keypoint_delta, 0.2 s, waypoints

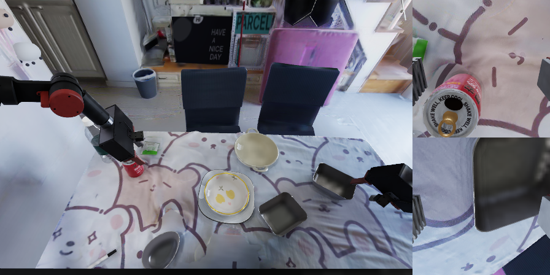R 511 585 291, -16 89 42, -73 -39 56, 70. L -219 523 392, 29 95 9, 26 1 -96, 70. Base. Head 0 49. Camera 671, 0 75 66, 100 0 0

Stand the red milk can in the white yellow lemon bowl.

R500500500500500500500500500 L465499508499500503504500495 B500500498
